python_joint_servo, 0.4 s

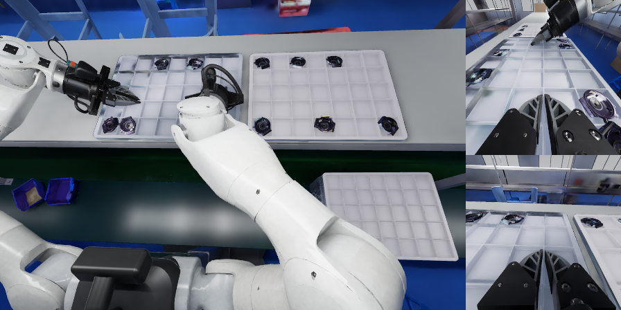R joints -101 56 124 -114 167 16 -43, 504 -148 492, 82 1 -57, 2 -100 1, 3. L joints -42 -47 33 -69 -82 17 -78, 471 97 493, 0 -82 -57, -100 1 -1, 3. Camera 121 -234 973, 36 7 -93, 4 -100 -6
right.servo_j([-1.763, 0.979, 2.169, -1.983, 2.906, 0.271, -0.749])
right.gripper.move(0.003)
left.servo_j([-0.727, -0.824, 0.579, -1.199, -1.434, 0.294, -1.369])
left.gripper.move(0.003)

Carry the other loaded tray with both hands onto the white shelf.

right.servo_j([-1.793, 0.955, 2.191, -1.984, 2.892, 0.269, -0.765])
right.gripper.move(0.000)
left.servo_j([-0.716, -0.827, 0.581, -1.195, -1.432, 0.288, -1.366])
left.gripper.move(0.000)
